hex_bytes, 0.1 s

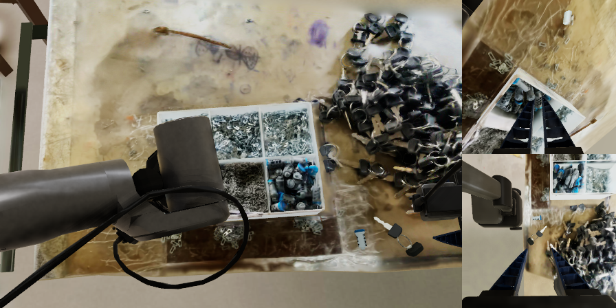R 304 704 125, -26 97 -2, -9 0 100, 49. L -90 794 198, -18 97 17, -70 -25 67, 13. Camera 830, 0 95 30, 100 0 0

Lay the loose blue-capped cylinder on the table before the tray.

80080080080080080080E7F47A374F8238097F6FFF
